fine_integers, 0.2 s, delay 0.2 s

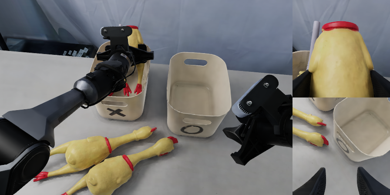R 336 -172 244, 47 41 -78, 77 -63 14, 42. L 623 105 179, 92 -1 -40, 3 -99 10, 69. Camera 71 -16 651, 61 8 -79, 12 -99 0
33568,-17176,24392,-25205,-12663,-9590,4190,62300,10466,17923,25720,1211,16771,6924

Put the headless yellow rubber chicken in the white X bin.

33569,-17164,24388,-25195,-12649,-9589,4226,62465,10328,16160,25825,978,16492,2970
